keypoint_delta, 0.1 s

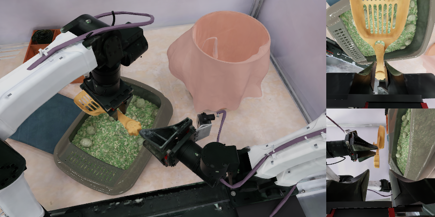R -39 540 254, -73 8 68, 7 100 -3, 54. L -122 527 321, -18 97 14, 68 2 74, 20. Camera 716, 0 85 53, 100 0 0

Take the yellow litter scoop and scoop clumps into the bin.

R498496500500492498497501497 L500500500486500485514500515
